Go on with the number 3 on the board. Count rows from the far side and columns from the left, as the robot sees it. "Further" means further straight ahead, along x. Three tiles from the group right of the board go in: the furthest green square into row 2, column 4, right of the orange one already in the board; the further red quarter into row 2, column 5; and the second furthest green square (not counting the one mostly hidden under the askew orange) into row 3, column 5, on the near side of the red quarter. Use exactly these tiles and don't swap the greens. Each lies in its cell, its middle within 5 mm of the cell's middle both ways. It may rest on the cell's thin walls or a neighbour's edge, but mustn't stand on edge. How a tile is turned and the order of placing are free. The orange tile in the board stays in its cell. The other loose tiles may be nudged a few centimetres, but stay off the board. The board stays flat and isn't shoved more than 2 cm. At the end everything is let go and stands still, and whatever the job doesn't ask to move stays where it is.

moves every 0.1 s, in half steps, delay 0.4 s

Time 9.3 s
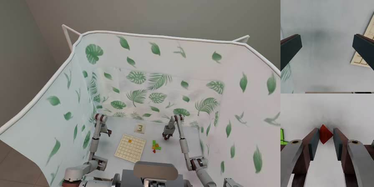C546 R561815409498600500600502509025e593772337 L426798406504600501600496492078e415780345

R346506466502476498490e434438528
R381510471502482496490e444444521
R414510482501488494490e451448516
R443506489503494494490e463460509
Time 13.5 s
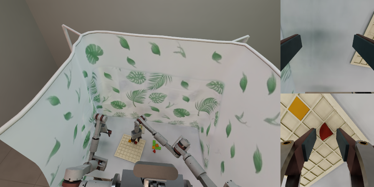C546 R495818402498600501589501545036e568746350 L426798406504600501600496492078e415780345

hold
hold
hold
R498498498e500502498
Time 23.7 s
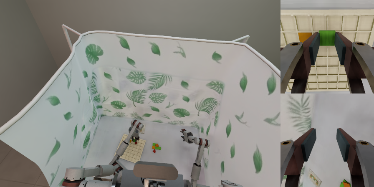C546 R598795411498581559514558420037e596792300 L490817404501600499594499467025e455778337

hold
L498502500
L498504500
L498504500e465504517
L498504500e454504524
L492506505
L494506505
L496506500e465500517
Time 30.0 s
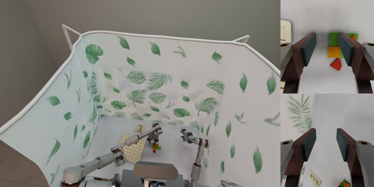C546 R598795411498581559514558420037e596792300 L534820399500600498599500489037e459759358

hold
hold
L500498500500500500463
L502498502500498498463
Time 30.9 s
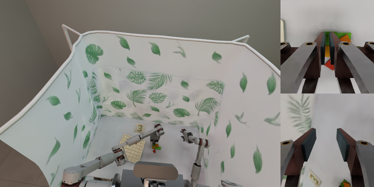C546 R598795411498581559514558420037e596792300 L536819399500600499600500490003e461757359

L502506500e493496507
L500508500e493496507
L498506502
L500506500
L500504500
L500504500
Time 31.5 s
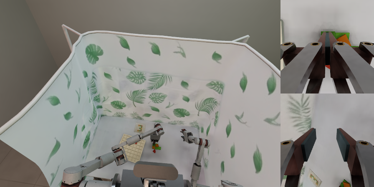C546 R598795411498581559514558420037e596792300 L537819398501600498600499491000e461757359

L500504500
hold
L500504500
L500504500
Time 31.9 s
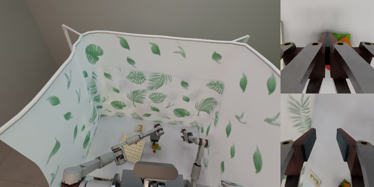C546 R598795411498581559514558420037e596792300 L537820399501600498600499491000e460757359

hold
L498502502
L494504505
L487504507
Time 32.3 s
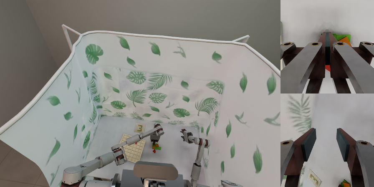C546 R598795411498581559514558420037e596792300 L537821399501600499600499491000e460757359

L483502510
L483502512
L483502512
L489500507
L491500507
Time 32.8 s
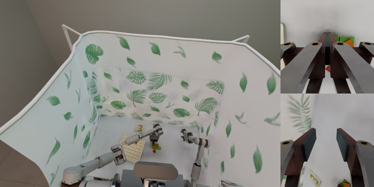C546 R598795411498581559514558420037e596792300 L535821400501600499600499491000e459757360

L489502509
L489500507
L490500505
L491500507
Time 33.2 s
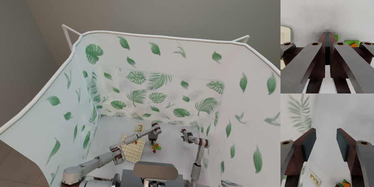C546 R598795411498581559514558420037e596792300 L533822402502600499600498491000e457758361

L494490505
L498482500
L509478493500500500538
L517480486500500500538
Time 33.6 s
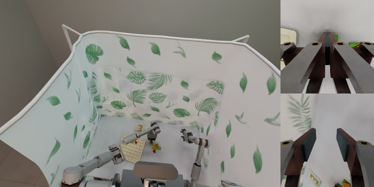C546 R598795411498581559514558420037e596792300 L531822403502600499600498491000e455758361

L509492491500500500530
L504498498500500500511
hold
hold
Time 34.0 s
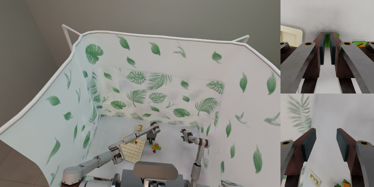C546 R598795411498581559514558420037e596792300 L529820403500600499600500491017e455758362

L500502500
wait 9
L500508496
L501514492500504500500
L502514496
L500512500
L500508500
L500508498
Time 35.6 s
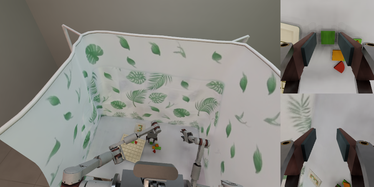C546 R598795411498581559514558420037e596792300 L531819402500600498600499491037e456757361

L500506500
L500504500
L500504500
hold
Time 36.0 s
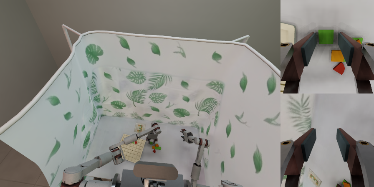C546 R598795411498581559514558420037e596792300 L531821401501600498599499490037e456758361

L500504500
hold
L500504500500500500481
L500504500500500500481
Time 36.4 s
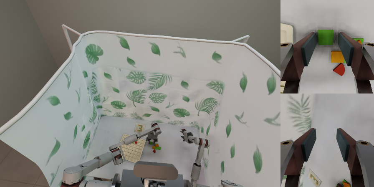C546 R598795411498581559514558420037e596792300 L531822401501600498599499490037e456758360

L498502500500500500488
L498502498
L500500498500500500494
L500500500500500500494
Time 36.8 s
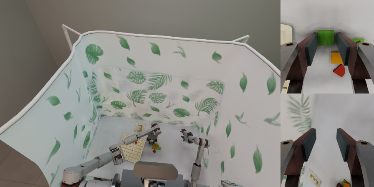C546 R598795411498581559514558420037e596792300 L532823401501600498600499490027e456759360

L500500500500500500494
L500488500500500500504
L500476500
L492458499
L486442499
L492464501
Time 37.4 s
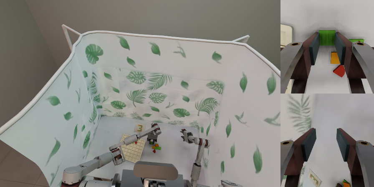C546 R598795411498581559514558420037e596792300 L532822401501600499599499490025e456759360

L500494502
hold
hold
hold
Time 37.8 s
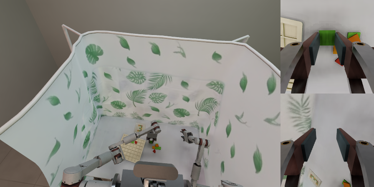C546 R598795411498581559514558420037e596792300 L530814400500600499599499489025e455757362

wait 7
L498500498500502500500e500506496
L490498499502508498500e497518486
L482498496502514496500e493536472
L467500493502516496500e494548458
L451504492502516496500e491558447
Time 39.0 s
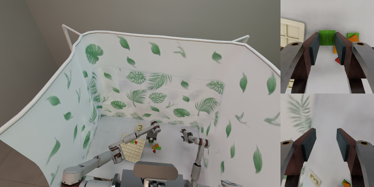C546 R598795411498581559513558420037e596792300 L529813401500600499599499489025e455758361

L433508492502516496500e490562437
L417512489500514500500e490560431
L406516484498510502500e492554430
L404518481e490550433
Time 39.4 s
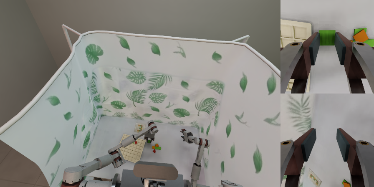C546 R598795411498581559513558420037e596792300 L524813400503600500598497478025e454765355

L409520476496502502500e490542439
L425518475496502504500e494530452
L454512482e497518470
L483506491e499506488
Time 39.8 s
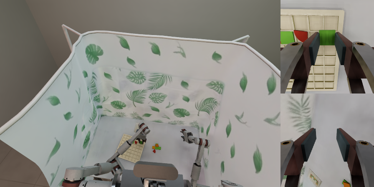C546 R598795411498581559513558420037e596792300 L505816398502600501595498468025e452777342

L496502498
hold
hold
hold
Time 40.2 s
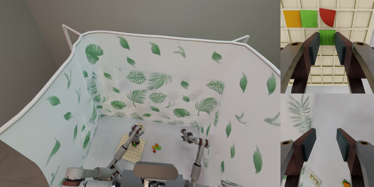C546 R598795411498581559513558420037e596792300 L492818394500600499595499468025e450783333

L498502498
L500504498
L502504500498500500500e470498523
L500504500e461496530
L496504502
L498506502
L500506500e474496518
Le468494525
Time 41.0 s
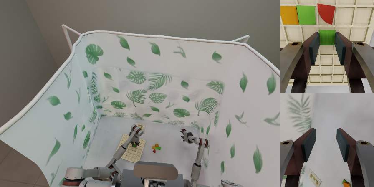C546 R598795411498581559513558420037e596792300 L492819394500600498595499468025e447783334

L496502502
hold
hold
hold
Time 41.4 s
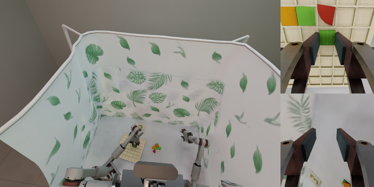C546 R598795411498581559513558420037e596792300 L492820394500600498595499468025e443783337

L502500500498502500500
L504500500
L504500500
L504498498e478494518
Le476494518
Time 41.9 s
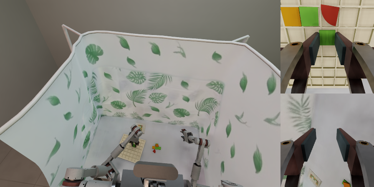C546 R598795411498581559513558420037e596792300 L491821394500600498595500468025e441782339

hold
hold
hold
hold
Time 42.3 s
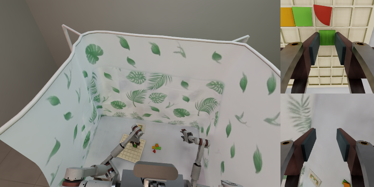C546 R598795411498581559513558420037e596792300 L493821393500600497594499467025e440782340

hold
L498502502
L498502504
L498502502500500500508
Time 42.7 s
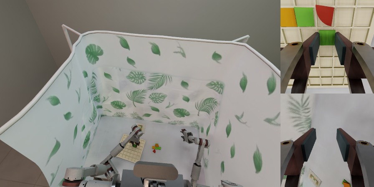C546 R598795411498581559513558420037e596792300 L493820394500600497594499467025e438781341

Le479496514
L500500500500500500514e479494514
L494500503502500502507
hold
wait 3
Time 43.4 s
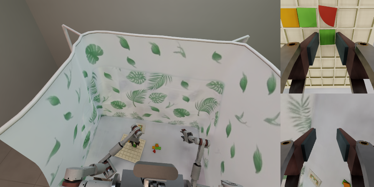C546 R598795411498581559513558420037e596792300 L492821394500600497595500467031e436781343

hold
L500490500500500500506
L500480500500500500506
L502456502500500500540
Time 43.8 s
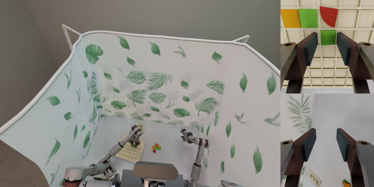C546 R598795411498581559513558420037e596792300 L492821394499600498595500467033e436781343

L500436502500500500540e503476534
L502424504500500498530e504470540
L502418504502502500511
L502454504
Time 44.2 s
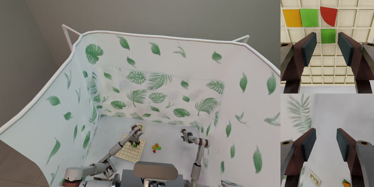C546 R598795411498581559513558420037e596792300 L491818394499600498594500467043e436780344

L504490504
hold
hold
hold
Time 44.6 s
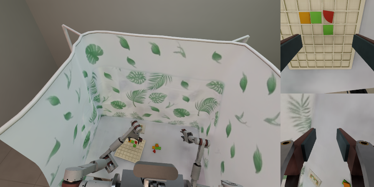C546 R598795411498581559513558420037e596792300 L492803394499600498594500467077e439774351

hold
hold
hold
hold
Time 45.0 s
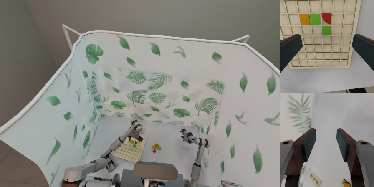C546 R598795411498581559513558420037e596792300 L492801395500600498594500466077e440774351

hold
hold
hold
hold
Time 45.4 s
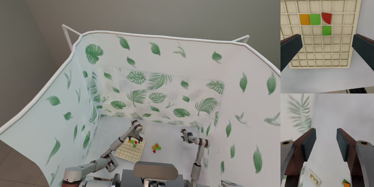C546 R598795411498581559513558420037e596792300 L492801395500600498594500466077e440774351

hold
hold
hold
hold
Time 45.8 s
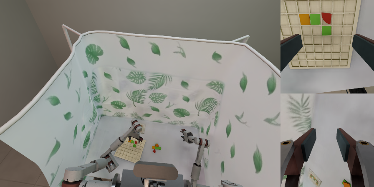C546 R598795411498581559513558420037e596792300 L492801395500600498594500466077e440774351

done
